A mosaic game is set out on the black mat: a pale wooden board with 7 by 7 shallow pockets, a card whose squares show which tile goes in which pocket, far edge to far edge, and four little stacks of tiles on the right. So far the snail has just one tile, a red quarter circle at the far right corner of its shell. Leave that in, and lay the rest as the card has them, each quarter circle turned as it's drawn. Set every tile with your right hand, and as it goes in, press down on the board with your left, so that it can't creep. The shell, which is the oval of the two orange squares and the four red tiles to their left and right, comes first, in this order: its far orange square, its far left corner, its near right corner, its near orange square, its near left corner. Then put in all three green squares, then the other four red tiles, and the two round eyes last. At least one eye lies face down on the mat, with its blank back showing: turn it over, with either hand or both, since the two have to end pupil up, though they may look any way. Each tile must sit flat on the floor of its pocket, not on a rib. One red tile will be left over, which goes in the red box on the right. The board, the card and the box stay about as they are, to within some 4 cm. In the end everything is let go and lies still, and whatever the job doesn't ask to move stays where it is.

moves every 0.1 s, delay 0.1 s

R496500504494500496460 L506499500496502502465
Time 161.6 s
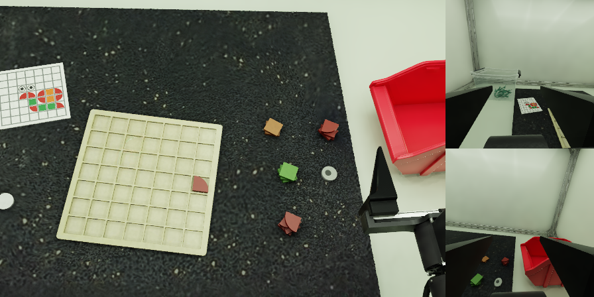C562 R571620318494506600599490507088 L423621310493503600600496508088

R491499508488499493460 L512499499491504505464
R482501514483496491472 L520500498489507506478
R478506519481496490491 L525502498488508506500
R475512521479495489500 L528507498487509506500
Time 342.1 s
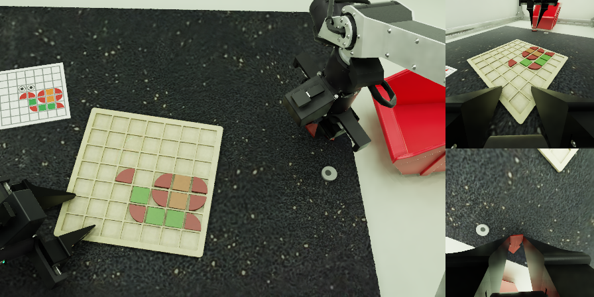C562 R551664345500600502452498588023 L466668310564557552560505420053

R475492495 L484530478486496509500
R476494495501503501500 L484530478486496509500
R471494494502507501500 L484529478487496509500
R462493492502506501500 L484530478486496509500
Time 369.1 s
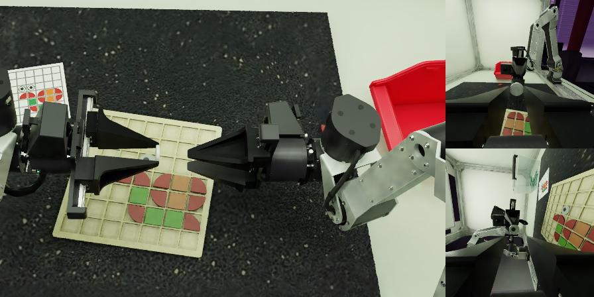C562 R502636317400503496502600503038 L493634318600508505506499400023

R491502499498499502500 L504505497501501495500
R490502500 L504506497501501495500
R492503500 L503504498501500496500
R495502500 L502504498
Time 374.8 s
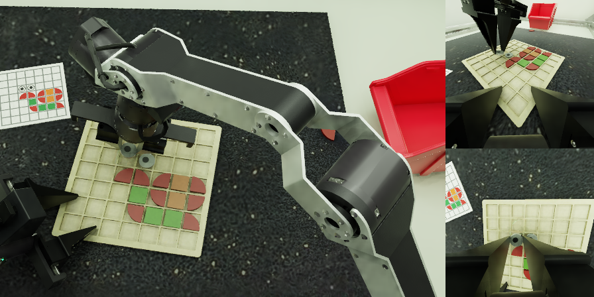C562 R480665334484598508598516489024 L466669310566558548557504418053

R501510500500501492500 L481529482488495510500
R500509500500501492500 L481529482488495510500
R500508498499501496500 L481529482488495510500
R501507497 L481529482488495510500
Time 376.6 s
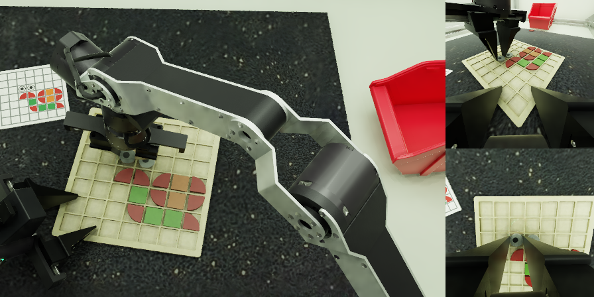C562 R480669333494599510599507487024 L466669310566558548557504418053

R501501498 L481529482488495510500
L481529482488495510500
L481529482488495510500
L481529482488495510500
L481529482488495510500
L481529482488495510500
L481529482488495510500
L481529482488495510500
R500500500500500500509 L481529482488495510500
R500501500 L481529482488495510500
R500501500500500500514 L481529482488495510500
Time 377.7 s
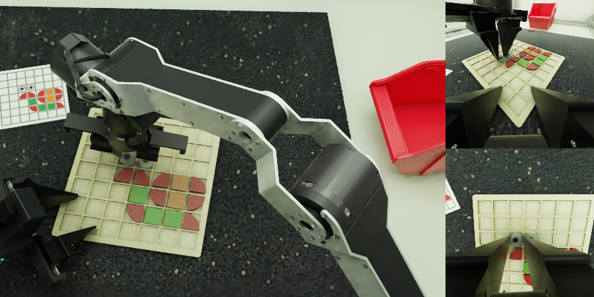C562 R480669333494599509599507487024 L466669310566558548557504418053

R500500500500500500507 L481529482488495510500
L481529482488495510500
L481529482488495510500
L481529482488495510500
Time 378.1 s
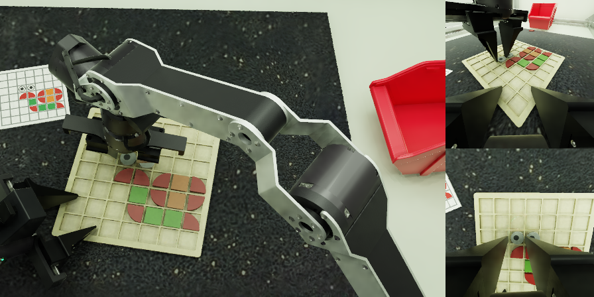C562 R480669332493599509599508488031 L466669310566558548557504418053

L481529482488495510500
L481529482488495510500
R500495501 L481529482488495510500
R500489501 L481529482488495510500
R512485503500499499500 L481529482488495510500
R521484506500498500500 L481529482488495510500
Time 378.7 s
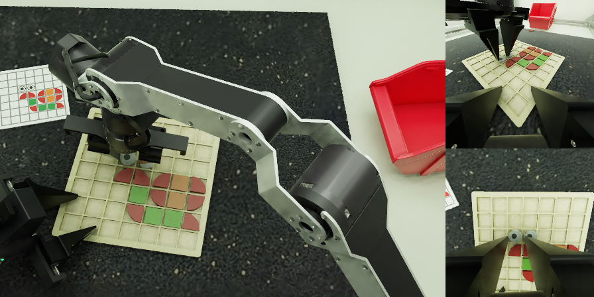C562 R481668332496600507599505488031 L466669310566558548557504418053

R531484509 L481529482488495510500
R535485509501499502500 L481529482488495510500
R536486509501498502500 L481529482488495510500
R522488507 L481529482488495510500
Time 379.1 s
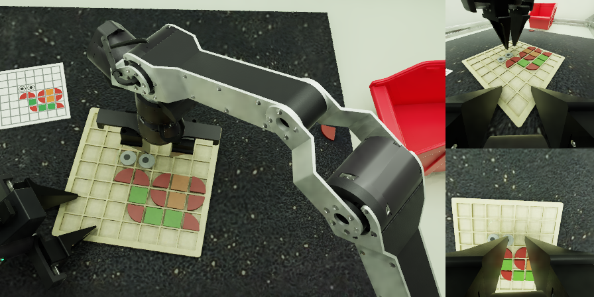C562 R494665334498600506600502491031 L466669310566558548557504418053

R522489507501500502500 L481529482488495510500
R527491507500498502500 L481529482488495510500
R535491508 L481529482488495510500
R524492508 L481529482488495510500
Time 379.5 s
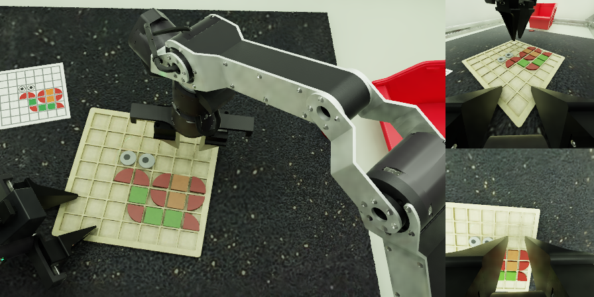C562 R505663336499600505600501493031 L466669310566558548557504418053

R523492507501499502505 L481529482488495510500
R527493507501497502505 L481529482488495511500
R535494509 L481529482488495510500
R525494508 L481529482488495510500
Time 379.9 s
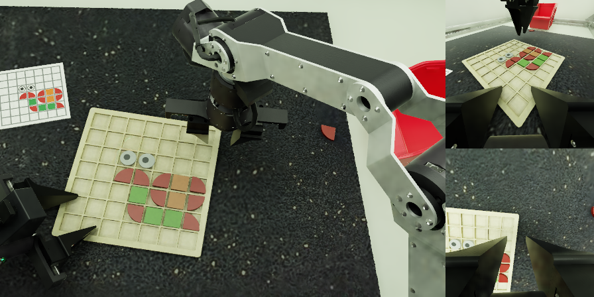C562 R517662338499600504600501496035 L466669310566558548557504418053

R524494507501500501500 L481529482488495510500
R528495507501498501500 L481529482488495510500
R535496509501499501500 L481529482488495510500
R525496508 L481529482488495510500
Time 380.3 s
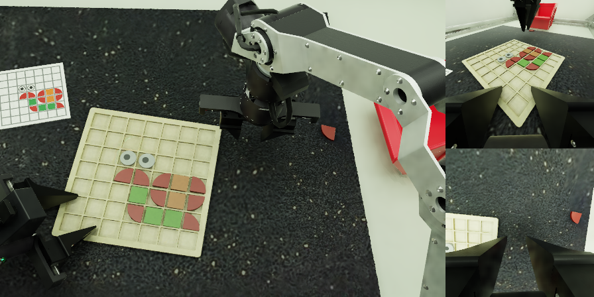C562 R529662340500600503600500497035 L466669310566558548557504418053

R524497508501500502500 L481529482488495510500
R528498508501498502500 L481529482488495510500
R536499509501499501500 L481529482488495510500
R525498508 L481529482488495510500
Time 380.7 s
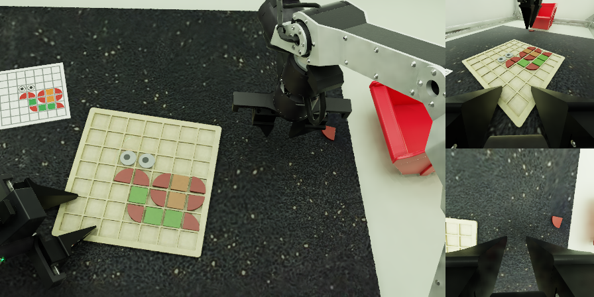C562 R540662342500600501600500499035 L466669310566558548557504418053

R524499508501500501500 L481529482488495510500
R526500508 L481529482488495510500
R528501508501499501500 L481529482488495510500
R524501507 L481529482488495510500
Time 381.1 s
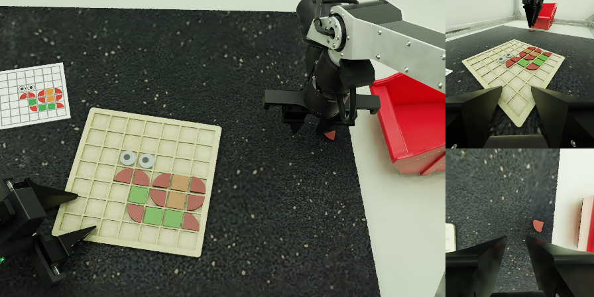C562 R551663344501600500600499501035 L466669310566558548557504418053

R518501507 L481529482488495510500
R514502507501499501500 L481529482488495510500
R510502506 L481529482488495510500
R508502506 L481529482488495510500
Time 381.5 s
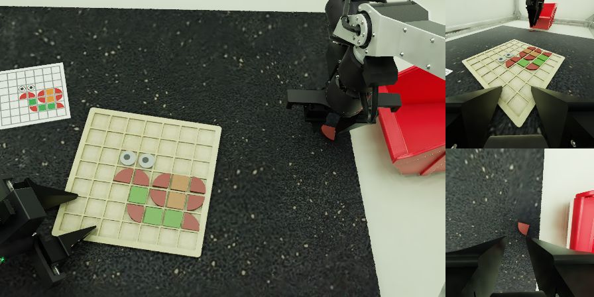C562 R558664345501600500600499502035 L466669310566558548557504418053

R507501505 L481529482488495510500
R505500506501499501500 L481529482488495510500
R502503505 L481529482488495510500
R499506505501498501500 L481529482488495510500
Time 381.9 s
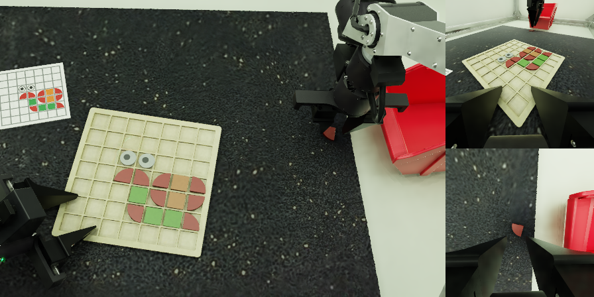C562 R561665346501600499600499503035 L466669310566558548557504418053

R498506504 L481529482488495510500
R498503504 L481529482488495510500
R498500504 L481529482488495510500
R498499504 L481529482488495511500
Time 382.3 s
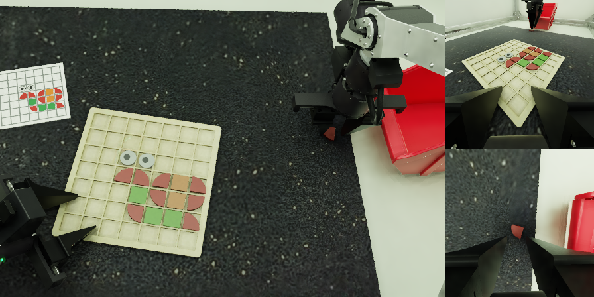C562 R561666346501600499600499504035 L466669310566558548557504418053

R498499504 L481529482488495510500
R498499504 L481529482488495510500
R499499503 L481529482488495510500
R499499502 L481529482488495510500
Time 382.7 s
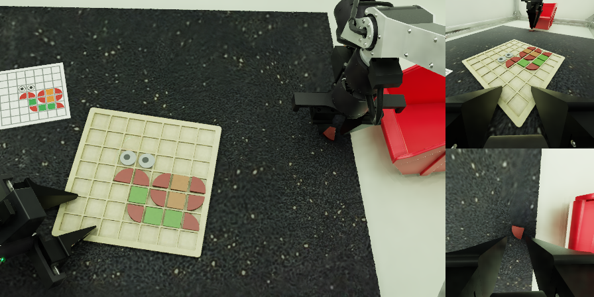C562 R561667347501600500600499504035 L466669310566558548557504418053

R500499502 L481529482488495510500
L481529482488495510500
L481529482488495510500
R501501503500507500500 L481529482488495510500
R502502506500514500500 L481529482488495510500
R502504508500517500500 L481529482488495510500
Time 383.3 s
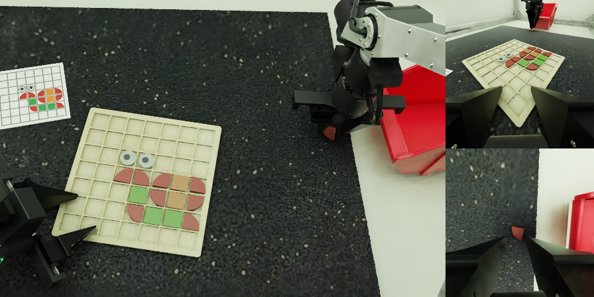C562 R561667347500600500600500498035 L466669310566558548557504418053

R502504508499516500500 L481529482488495510500
R501503505499509500500 L481529482488495510500
R501505502 L481529482488495511500
R501507500 L481529482488495510500
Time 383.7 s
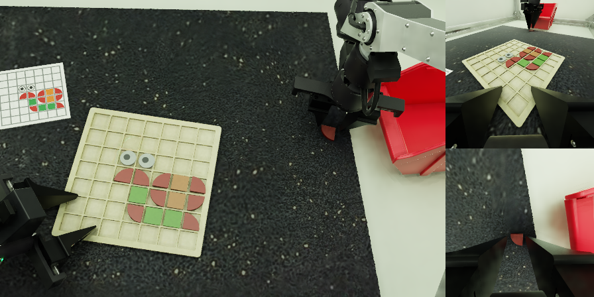C562 R561668350500600500598500482035 L466669310566558548557504418053

R501507499 L481529482488495510500
R500506500 L481529482488495510500
R500505499 L481529482488495510500
R500503499 L481529482488495510500
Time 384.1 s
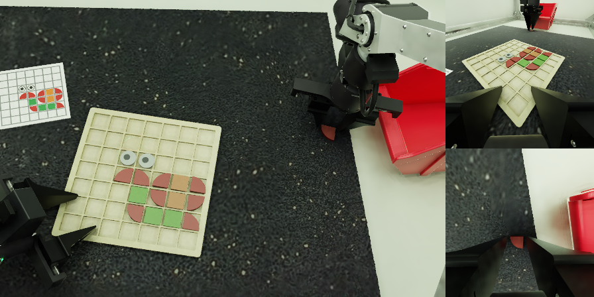C562 R561669350500600500598500482035 L466669310566558548557504418053

R500502498 L481529482488495510500
L481529482488495510500
L481529482488495510500
L481529482488495510500
L481529482488495510500
L481529482488495510500
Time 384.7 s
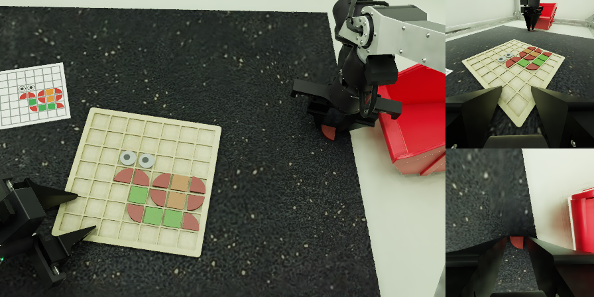C562 R561670350500600500598500481035 L466669310566558548557504418053

L482529482488495510500
R500500500500500500481 L489518489488495510500
R500500500500500500481 L496507496488495510500
R500500500500500500490 L500499501490496510500
R500494500500500500494 L500491501494498507500
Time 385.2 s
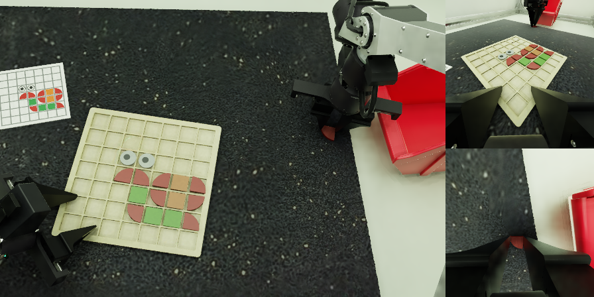C562 R561670350500600500598500481023 L466669310561564546559501420053

R500488500500500500494 L500485501498499503500
R505479500501498500494 L501481502
R509471501502495500504 L501480503
R517465502502494500500 L501480502
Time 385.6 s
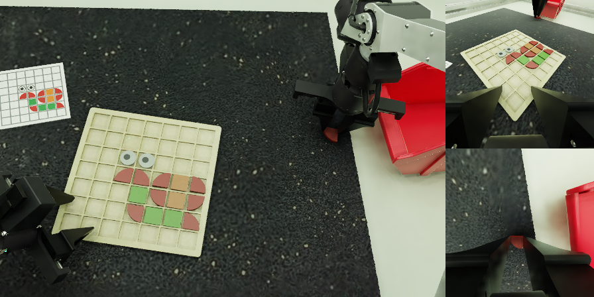C562 R562667348500600497599499483023 L466666308557570542560499420053

R522463501502495500500 L500479502
R524464501502496500500 L500479502
R526466500503496500500 L500478502
R528468499503496500500 L500478502
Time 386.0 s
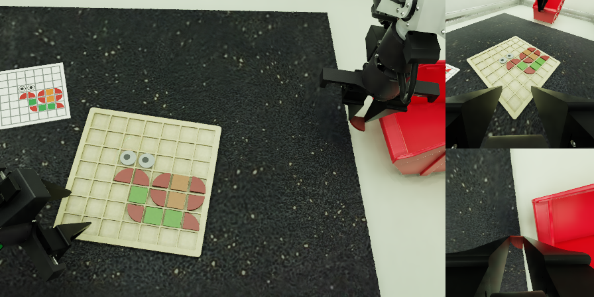C562 R570655348500600497600499491023 L466660308557571542560499420053

R530469497502496500500 L500478502
R531471497502496500500 L499478501
R533473497502496500500 L499479500
R533475497502497500500 L499479501
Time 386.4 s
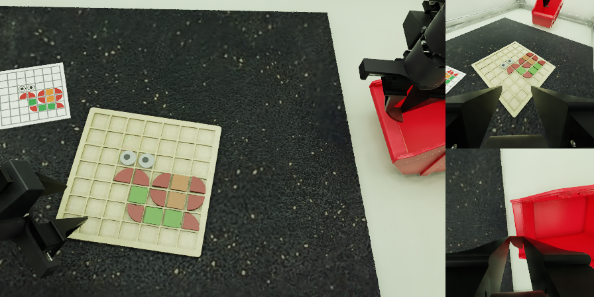C562 R581646346500600498600500499023 L465653307557571542560499420053

R533478497502497499500 L499480501
R529482497501497499500 L499482501
R525486497501498500500 L499485500
R521489498501498500500 L499487500
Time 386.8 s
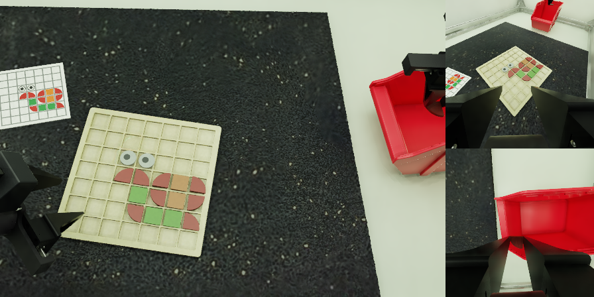C562 R592639345500600499600500504023 L465647307557570543561499421053

R516491498 L499490500
R513494499501498499500 L499491501
R511497499501497500500 L499493500
R511498498500498500500 L499494500
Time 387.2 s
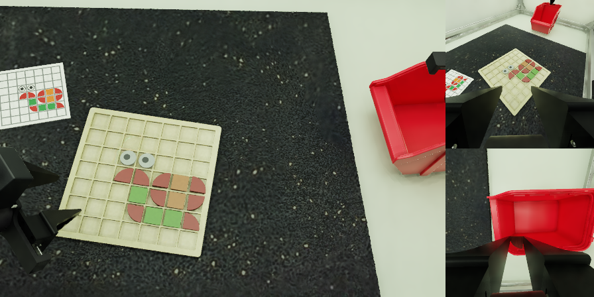C562 R598636345500600500600500507023 L465644307557570543561499421053

R510498499500498500500 L499495500
R509499499 L499495500
R509499499500498499500 L499495500
R508499499 L499495500
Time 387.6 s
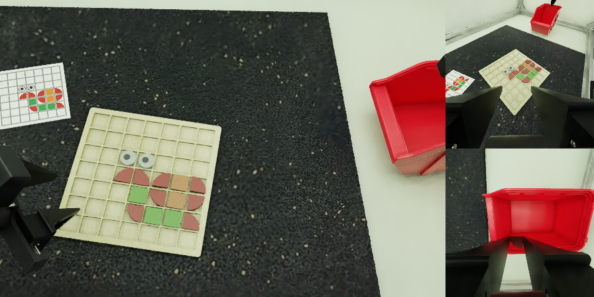C562 R601636344500600499599500510023 L465643307557570543561499421053

R505498500 L499496500
R503498500 L499497500
R501498500
hold
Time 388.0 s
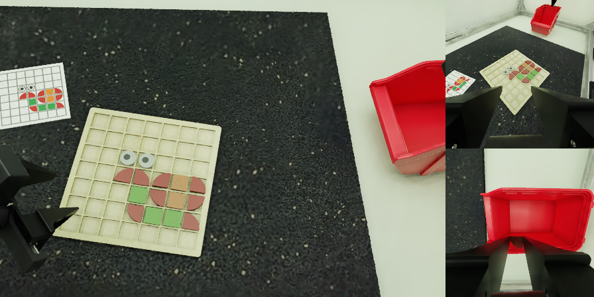C562 R602636344500600500599500511023 L464642306557570543561499421053

R501499500
hold
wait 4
R502514500500499500500
R503529499500498500500
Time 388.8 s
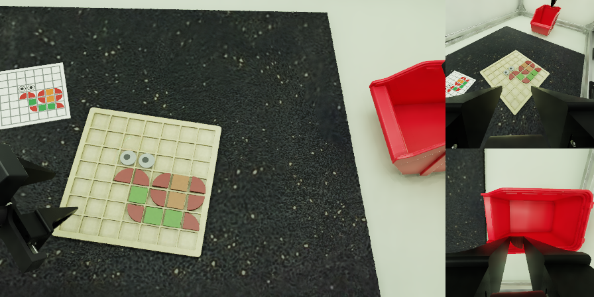C562 R602636345501600500599499511023 L464641306557570543561500421053

R503539497
R500542495
R499541496
R499538496
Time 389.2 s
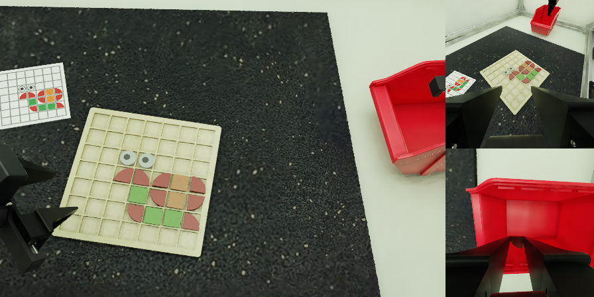C562 R603649345501600502599499513023 L464641306557570543561500421053

R499526497
R499521497
R499519498
R499519498
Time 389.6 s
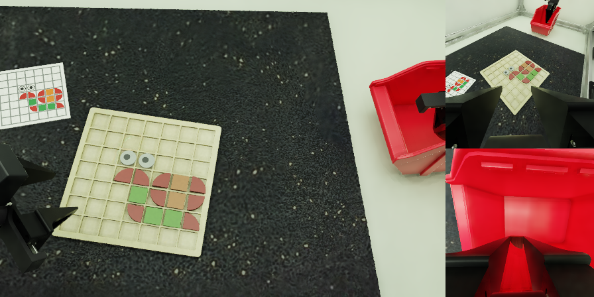C562 R603658345501600501599499513023 L464641306557570543561500421053

R498517497
R499514498
R499510499
R499509499
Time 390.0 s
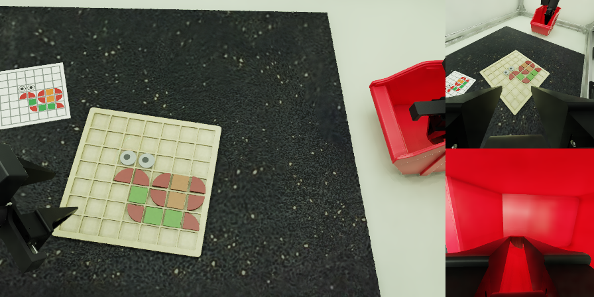C562 R603663345501600501599499513023 L464641306557570543561500421053

R499510499
R498511498
R498511498
R498507498
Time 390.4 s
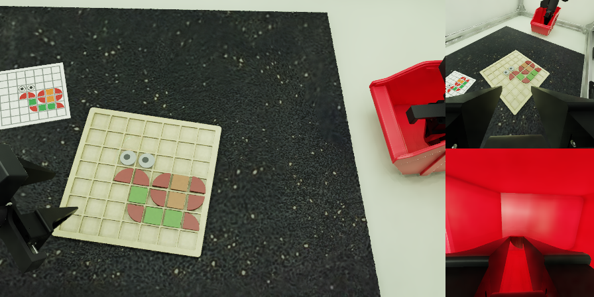C562 R604666345501600501599499513023 L464641306557570543561500421053

R499504499
R499503499
R499502499
R499502499
R499502499
hold
